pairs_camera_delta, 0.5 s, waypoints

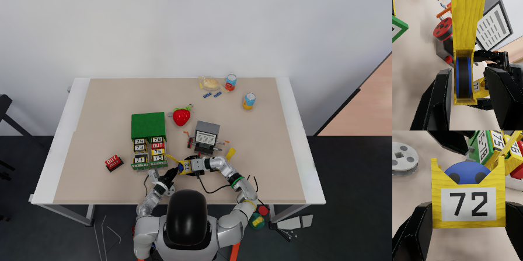R -43 171 1102, -88 19 43, -13 -98 16, 62. L -99 177 1066, 52 -69 51, 53 -21 -82, 32. Camera 1107, 2 -51 -86

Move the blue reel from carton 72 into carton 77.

R: rotation rx=+0.1 ry=+0.1 rz=-0.1 grip=-4 | L: position x=+18 y=-7 z=+18 rotation rx=+1.6 ry=-1.5 rz=+0.3 grip=-1
